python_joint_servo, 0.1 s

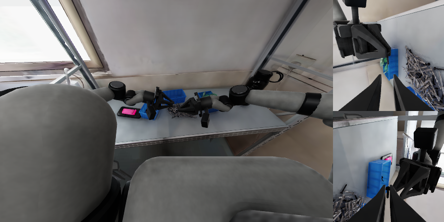R joints -53 67 -65 -120 -43 -41 4, 372 -3 121, 1 94 -35, -1 35 94, 6. L joints -39 67 -44 -118 -38 -53 -3, 403 38 128, 0 -94 -34, 0 34 -94, 17. Torso joints 529. Base. Camera 65 61 430, 69 0 -72, 0 -100 0
right.servo_j([-0.919, 1.161, -1.134, -2.103, -0.746, -0.720, 0.077])
right.gripper.move(0.006)
left.servo_j([-0.677, 1.174, -0.773, -2.056, -0.665, -0.928, -0.044])
left.gripper.move(0.017)
torso.move(0.529)
base.move(0.000, 0.000, 0.000)

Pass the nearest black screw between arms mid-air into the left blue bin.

right.servo_j([-0.912, 1.164, -1.134, -2.103, -0.746, -0.724, 0.075])
right.gripper.move(0.001)
left.servo_j([-0.677, 1.173, -0.773, -2.056, -0.665, -0.928, -0.045])
